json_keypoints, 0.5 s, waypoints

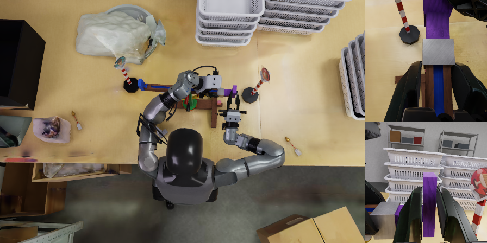R 316 -158 279, 96 2 27, 0 -100 7, 14. L 329 -94 240, -1 -74 -68, -100 2 -1, 30. Camera -48 9 1340, 21 2 -98, 10 -100 0
{"right": {"points": [200.3, -159.5, 247.0, 315.9, -140.8, 278.3, 315.8, -174.4, 280.6]}, "left": {"points": [329.7, -5.7, 320.8, 303.5, -93.5, 239.3, 353.5, -94.6, 239.8]}}

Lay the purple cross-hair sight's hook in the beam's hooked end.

{"right": {"points": [200.5, -159.7, 247.0, 316.2, -148.4, 278.5, 316.1, -168.4, 279.8]}, "left": {"points": [329.1, -12.6, 322.1, 304.3, -101.8, 242.1, 351.6, -102.7, 242.5]}}
